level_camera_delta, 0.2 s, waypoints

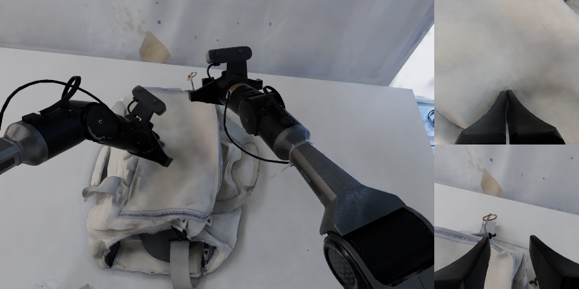R -4 453 464, -35 48 80, 93 12 34, 44. L -134 515 328, 30 88 36, 76 1 -65, 0. Camera 640, 0 84 54, 100 0 0

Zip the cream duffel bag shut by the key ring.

R481503506504497501501 L499510500499500500500
